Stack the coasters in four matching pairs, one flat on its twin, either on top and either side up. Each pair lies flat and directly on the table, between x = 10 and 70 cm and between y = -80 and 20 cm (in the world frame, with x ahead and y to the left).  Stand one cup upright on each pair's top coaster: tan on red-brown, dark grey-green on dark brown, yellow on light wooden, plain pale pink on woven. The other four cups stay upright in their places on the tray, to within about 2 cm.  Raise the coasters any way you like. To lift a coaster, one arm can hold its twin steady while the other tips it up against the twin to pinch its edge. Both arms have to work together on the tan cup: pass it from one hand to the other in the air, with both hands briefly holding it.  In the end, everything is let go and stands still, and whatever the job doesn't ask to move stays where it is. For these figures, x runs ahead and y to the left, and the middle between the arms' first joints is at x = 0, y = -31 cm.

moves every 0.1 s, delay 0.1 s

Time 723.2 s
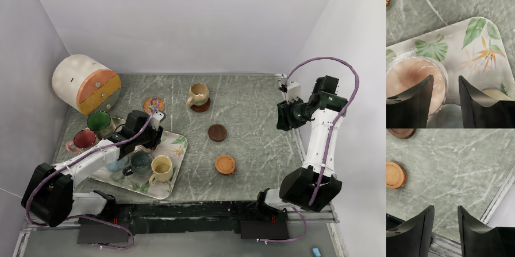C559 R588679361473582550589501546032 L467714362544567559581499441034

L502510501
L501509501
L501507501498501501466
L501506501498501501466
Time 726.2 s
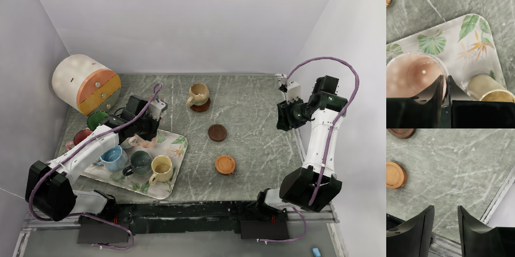C559 R588679361473582550589501546032 L467699361540578548580496440005

L507420531514499493496
L505439539513499494496
L504449549512499494496
L503457557514500494496
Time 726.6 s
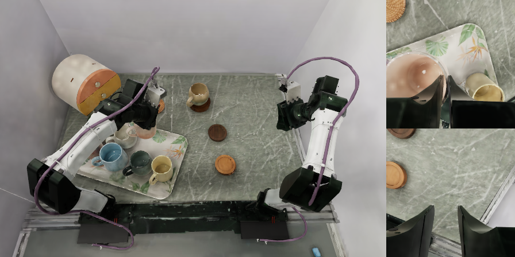C559 R588679361473582550589501546032 L467687368540577549581495441005

L503467558514500494496
L505471559515501494496
L507472561517502493496
L508475562518502493496
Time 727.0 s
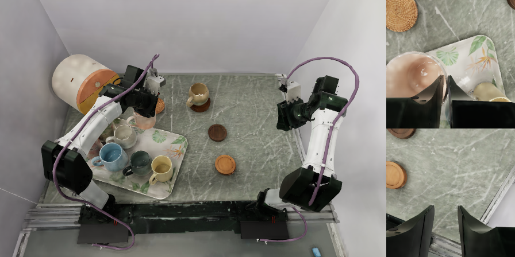C559 R588679361473582550589501546032 L465690380539580545582493443005

L508476565520502493496
L509474567521502493496
L510474569522502493496
L509474570523501493496
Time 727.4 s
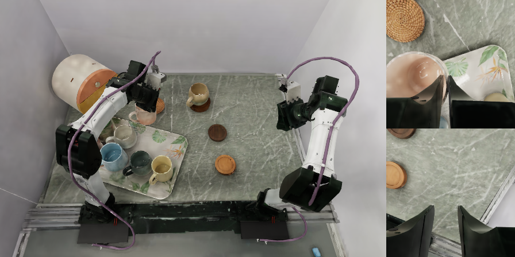C559 R588679361473582550589501546032 L465698391539582543581491442005

L509475569523501493496
L508478566523501493496
L508478562522501493496
L508475557523501493496
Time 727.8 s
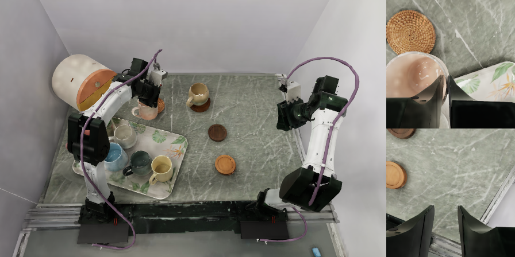C559 R588679361473582550589501546032 L464706401539581543581491442005

L509471552523501493496
L510462546523501493496
L510460541523501493496
L510460538523501493496
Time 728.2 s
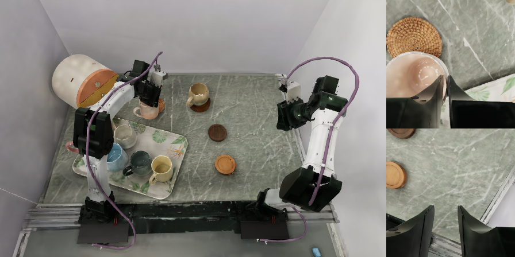C559 R588679361473582550589501546032 L464713407540581543581491442005

L509462536522501494496
L508466534521500494496
L507470531519500495496
L506473529519500495496
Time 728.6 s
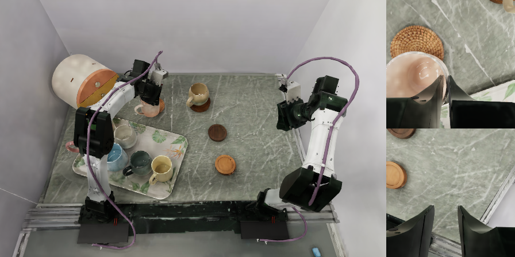C559 R588679361473582550589501546032 L465712409541579546581492441005

L506475528518500495496
L506475528518500495496
L505474526517500496496
L504474525516500496496
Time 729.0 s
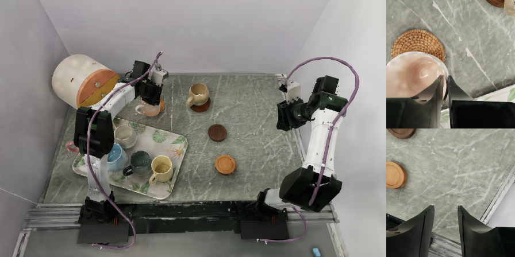C559 R588679361473582550589501546032 L466713410542577548580493441005

L504474523515500496496
L504474523515500496496
L504474523515500496496
L504474523515500496496
L504474522514500496496
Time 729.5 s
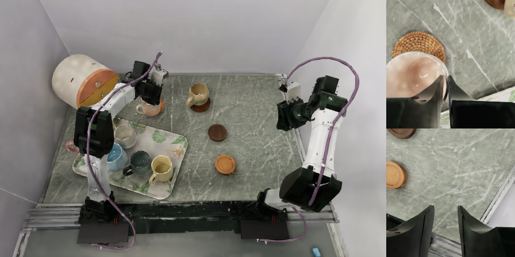C559 R588679361473582550589501546032 L466713411542576549580493441005

L504474520513500497496
L504475518512500497496
L504477515511500497496
L504478512509500498496
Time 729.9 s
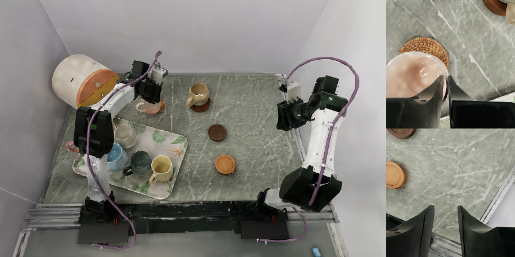C559 R588679361473582550589501546032 L466712414543573553580495441005

L503481509507500498496
L502484505505500499496
L501486503504500499496
L501488501503500499496
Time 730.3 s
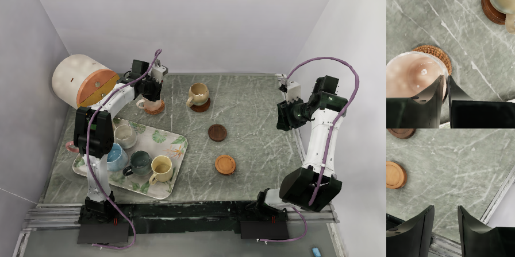C559 R588679361473582550589501546032 L466710416544571556580497441005

L501492501
L501498500
L501502500
L500504499
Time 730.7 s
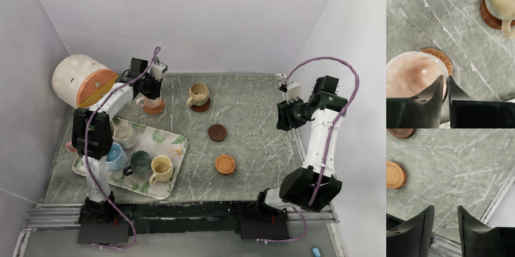C559 R588679361473582550589501546032 L466706417544568558580498441005

L500504500
L500504500
L500504499
L500504500
L500504500
L500503499
L500503499
L500505502
L500506505499500499496
L500510505
L500513505
L499515505
L499517505
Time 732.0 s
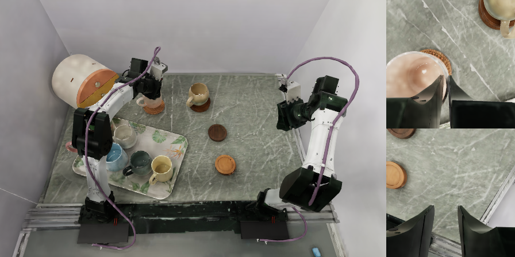C559 R588679361473582550589501546032 L467706417545568558580498440005

L498520504
L498521503
L498523501
L498525500497499500496
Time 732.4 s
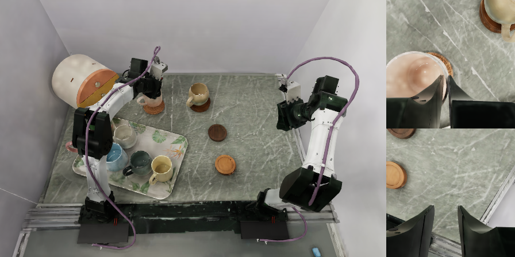C559 R588679361473582550589501546032 L467706418546566559580498440005

L498525499497499500496
L498524499497499500496
L498522500497499500526
L498519500497499500526
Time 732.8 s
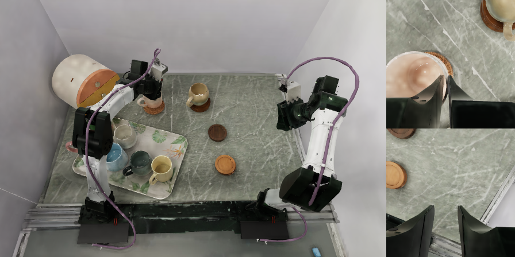C559 R588679361473582550589501546032 L467708418546566559580498440006

L498519499496500500523
L497523495494500501500
L496525493493499501500
L496525493493499502500
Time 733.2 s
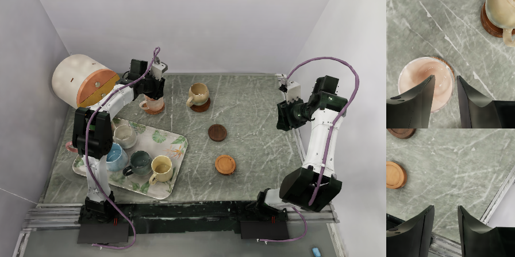C559 R588679361473582550589501546032 L467707420547564561580499440030

L497523493493499502500
L498518494494500501500
L498511495496500501500
L498505495
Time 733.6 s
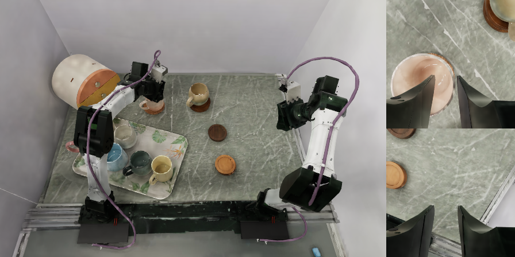C559 R588679361473582550589501546032 L467713419546567558580497440030

L499501497
L500499498
L500498499
L500497500
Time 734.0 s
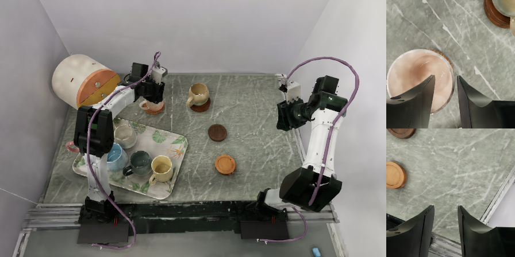C559 R588679361473582550589501546032 L466714418546568557580496440030

L500497500
L500497501
L501497501
L500497501
L500497501
L501497501
L500479501504500499500
L500461501508500497500
L503448487507500498500
L507436473507500498500
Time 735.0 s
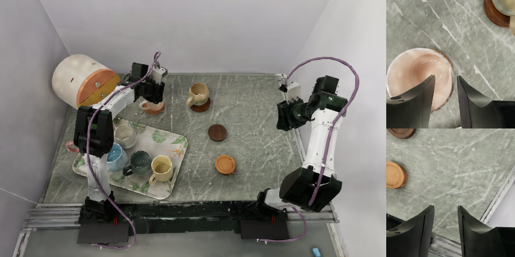C559 R588679361473582550589501546032 L466711417546567558580497440030

L510444460505500499500
L511463452
L514484448
L510498462497499502500
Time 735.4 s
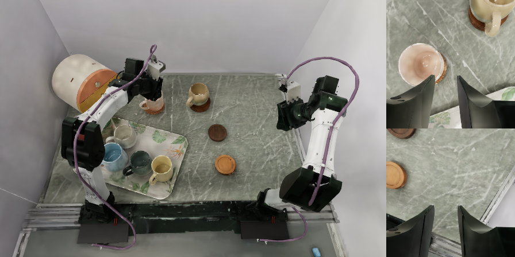C559 R588679361473582550589501546032 L469695405548563561579499438030

L508499464497498502500
L507495464499497502500
L508494455499497501500
L508490464
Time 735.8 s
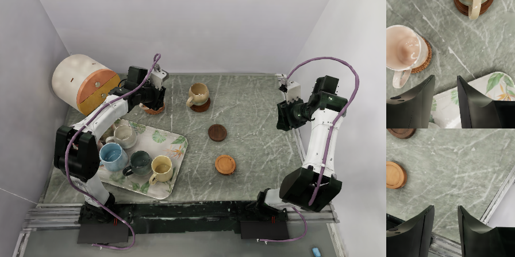C559 R588679361473582550589501546032 L471697393548566558578498438030

L508488466502497500500
L507493466501496501500
L508498457499496502500
L508496466500497501500
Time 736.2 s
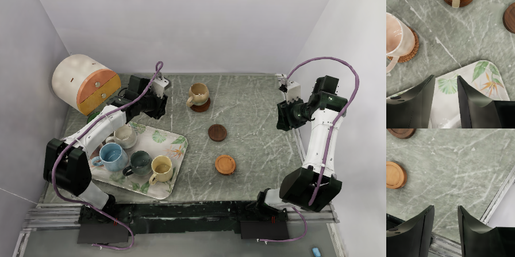C559 R588679361473582550589501546032 L474694382548566558578499437030

L506494467501496501500
L505496465500496501500
L506500457499496502500
L505499466499496502500
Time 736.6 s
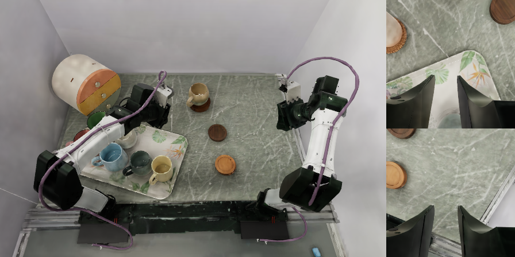C559 R588679361473582550589501546032 L477693370549566557577499436030

L504499466500496502500
L503501466499495502500
L504504457499495502500
L503502466499495502500
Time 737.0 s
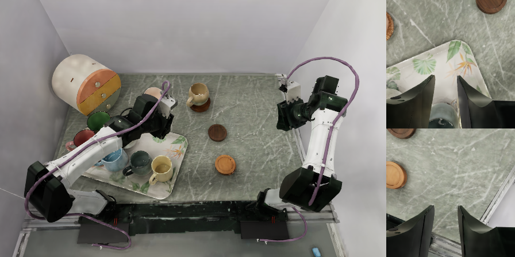C559 R588679361473582550589501546032 L480692358549567556576500435030

L502502467500495502500
L502504467500494502500
L503508459499495503500
L501505468499495502500
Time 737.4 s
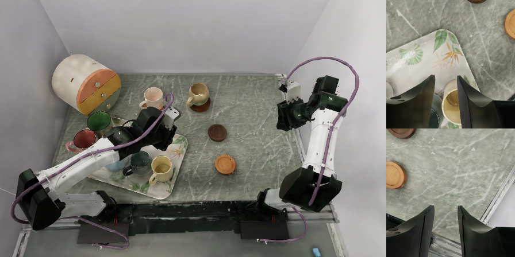C559 R588679361473582550589501546032 L483692348549567556575500434030

L500506471500493501500
L499510474500492502500
L500514470500494502500
L500512474500494502500
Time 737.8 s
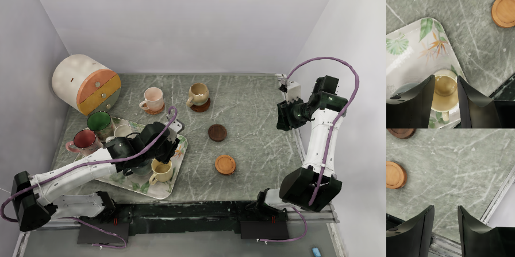C559 R588679361473582550589501546032 L486694335549568554574500433030

L497507486501493501500
L496509494502493501500
L495512498502493501500
L496514499502494501500
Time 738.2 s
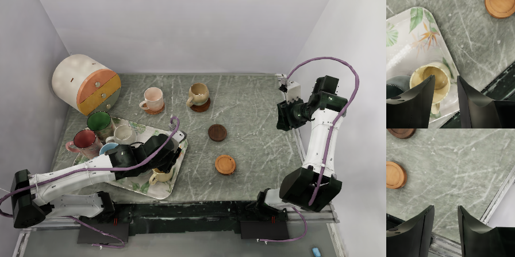C559 R588679361473582550589501546032 L485697331547569554575500434030

L499510500502495500500
L502506502503496498500
L503505502504496498500
L503506502504497498500
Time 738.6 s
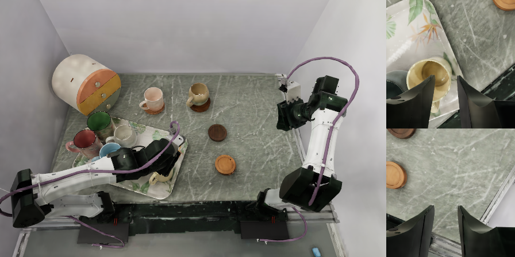C559 R588679361473582550589501546032 L484702330545571554577501436030

L503504502504497498500
L503501503504497497500
L503498504504497497500
L503497504504497498500
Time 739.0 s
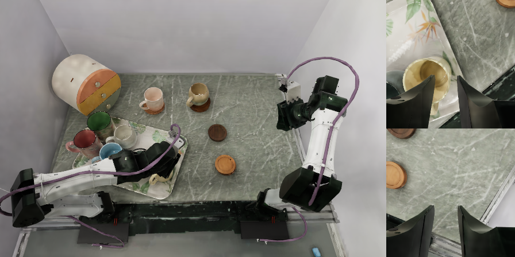C559 R588679361473582550589501546032 L484704329545571554576501435030

L503496504503497498500
L502497503503497498500
L502497503503497498500
L502497503503497499500
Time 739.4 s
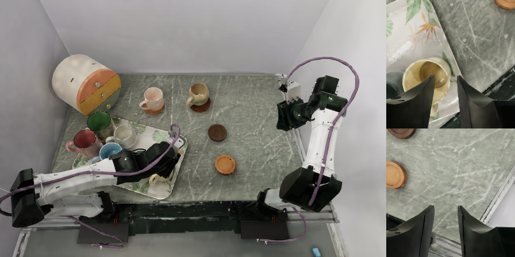C559 R588679361473582550589501546032 L485703329545570555577501436030

L501498503502497499500
L500499502
hold
hold
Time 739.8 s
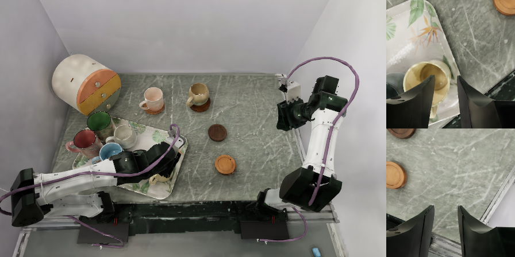C559 R588679361473582550589501546032 L485703330545568558579501438030

hold
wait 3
L500509498
L500518496
L500524497
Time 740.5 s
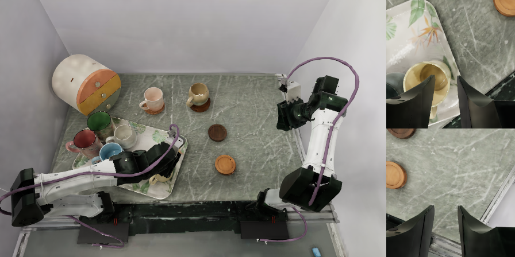C559 R588679361473582550589501546032 L485705330544569558578501438030

L502521499
L504515502
L505509503
L504508503
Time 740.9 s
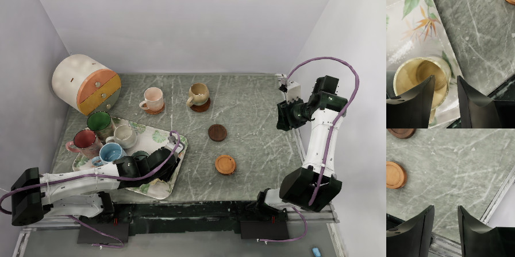C559 R588679361473582550589501546032 L484711329544569557578502438030

L503508502
L503509502
L502510502
L502508502
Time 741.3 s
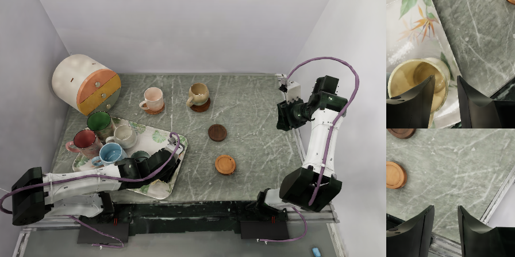C559 R588679361473582550589501546032 L484714329545569557578501438030

L502507502
L502505502
L502504502
L501503501500500500470
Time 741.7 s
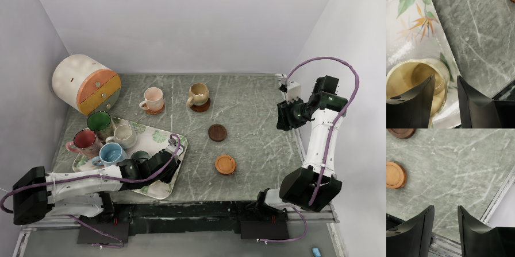C559 R588679361473582550589501546032 L485715329545568558578501438030

L501502501500500501470
L500502501500500501481
L499502500500500501495
L500502500500500501494
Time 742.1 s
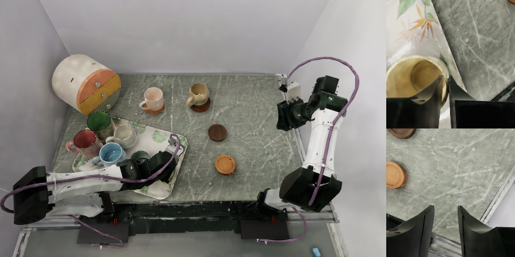C559 R588679361473582550589501546032 L485715329545568558579501438007

L499502500500500501494
hold
L499502500
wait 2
L499502500
L499502500
L499502500
L499502499
L499502499
L498502499
L498502499
L498502499
L499502499
L501488498
L504474496
L506454495
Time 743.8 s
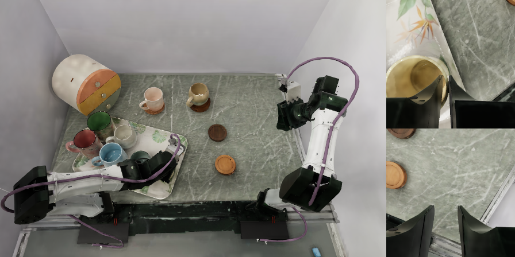C559 R588679361473582550589501546032 L485715329544569558578502438007

L509434497
L526436504502499495494
L538450509503499493494
L544471510503498495494
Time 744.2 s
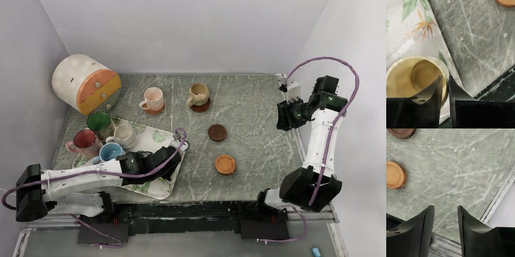C559 R588679361474582550589501546032 L490703328543572555577503436007

L547480511503498495494
L551474513504497493494
L557467517506497489494
L546464516507496488494
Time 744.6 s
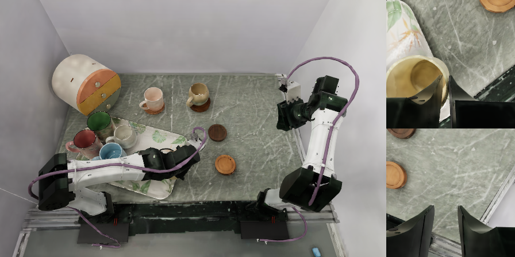C559 R588679361474582550589501546032 L500707328539576552576506435007

L546466515507496488494
L548466515507496488494
L557465517507497488494
L547466515506497488494
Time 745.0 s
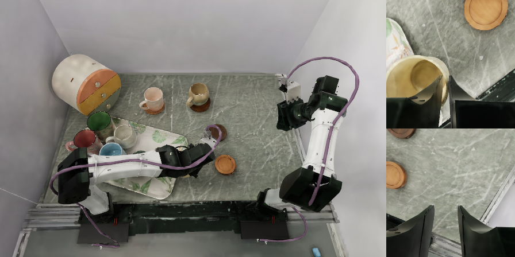C559 R588679361474582550589501546032 L513707331539576552576506435007

L546467515506497489494
L547467515506496489494
L556466516506497489494
L545468513506497489494
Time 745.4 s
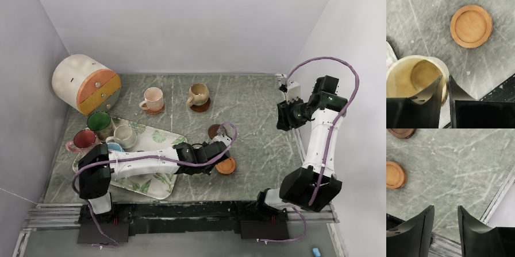C559 R588679361474582550589501546032 L525707333540575553576505436007

L541470512506497490494
L537470512506497491494
L542468514506497490494
L540469513506497490494
